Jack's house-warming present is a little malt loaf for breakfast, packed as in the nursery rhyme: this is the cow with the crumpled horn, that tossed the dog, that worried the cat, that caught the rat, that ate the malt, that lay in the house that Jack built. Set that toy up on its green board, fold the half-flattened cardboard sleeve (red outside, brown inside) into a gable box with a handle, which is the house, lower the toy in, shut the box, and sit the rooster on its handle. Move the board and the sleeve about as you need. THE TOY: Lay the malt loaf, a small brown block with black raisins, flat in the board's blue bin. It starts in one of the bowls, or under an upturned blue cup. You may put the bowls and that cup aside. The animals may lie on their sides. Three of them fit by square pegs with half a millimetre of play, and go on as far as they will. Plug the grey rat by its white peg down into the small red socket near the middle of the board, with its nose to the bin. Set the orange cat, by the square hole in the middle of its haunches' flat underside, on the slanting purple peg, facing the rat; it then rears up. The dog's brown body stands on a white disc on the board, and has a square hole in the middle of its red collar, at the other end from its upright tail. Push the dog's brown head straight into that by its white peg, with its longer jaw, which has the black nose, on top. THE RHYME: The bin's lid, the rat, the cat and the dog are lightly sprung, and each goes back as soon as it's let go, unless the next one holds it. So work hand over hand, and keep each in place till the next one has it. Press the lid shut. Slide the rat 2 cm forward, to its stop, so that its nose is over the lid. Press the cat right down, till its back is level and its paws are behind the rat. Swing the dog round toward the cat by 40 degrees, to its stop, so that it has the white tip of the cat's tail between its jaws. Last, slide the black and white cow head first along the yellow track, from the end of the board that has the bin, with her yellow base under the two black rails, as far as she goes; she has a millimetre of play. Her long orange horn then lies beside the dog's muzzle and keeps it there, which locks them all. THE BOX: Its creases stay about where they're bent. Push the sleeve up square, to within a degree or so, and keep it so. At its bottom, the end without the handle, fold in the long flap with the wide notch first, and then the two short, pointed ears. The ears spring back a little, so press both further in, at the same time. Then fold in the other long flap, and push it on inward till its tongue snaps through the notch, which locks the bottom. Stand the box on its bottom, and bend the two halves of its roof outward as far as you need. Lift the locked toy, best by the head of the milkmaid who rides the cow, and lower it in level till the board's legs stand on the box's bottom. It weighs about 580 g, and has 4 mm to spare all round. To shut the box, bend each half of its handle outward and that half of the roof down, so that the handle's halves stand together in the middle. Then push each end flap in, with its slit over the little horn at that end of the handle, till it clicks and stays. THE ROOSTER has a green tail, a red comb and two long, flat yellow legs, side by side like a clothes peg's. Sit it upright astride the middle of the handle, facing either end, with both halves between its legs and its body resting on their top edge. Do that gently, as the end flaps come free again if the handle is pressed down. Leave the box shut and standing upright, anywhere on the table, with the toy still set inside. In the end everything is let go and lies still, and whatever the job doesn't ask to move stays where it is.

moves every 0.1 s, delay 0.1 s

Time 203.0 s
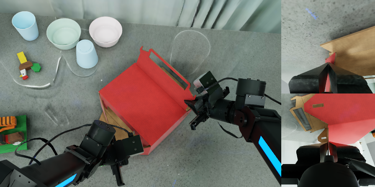C566 R547677320439565545430482431003 L511703292562578513478501598000

L502500510
L504500510
L504500511
L503500508
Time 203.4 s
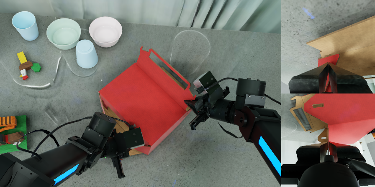C566 R547677320439565545430482431003 L511704296561578512479501598000

L503500506
L505500506
L506499508
L506498509
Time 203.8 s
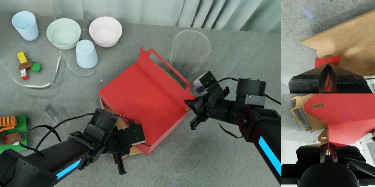C566 R547677320439565545430482431003 L512704298561578512479502598000

L506498508
L505498506
L503498504
L503498503
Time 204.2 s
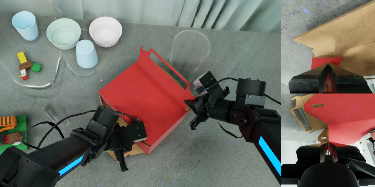C566 R547677320439565545430482431003 L513704300561578511479502598000

L503498503
L503498503
L503498503
L502498502
L502498502
L502498502
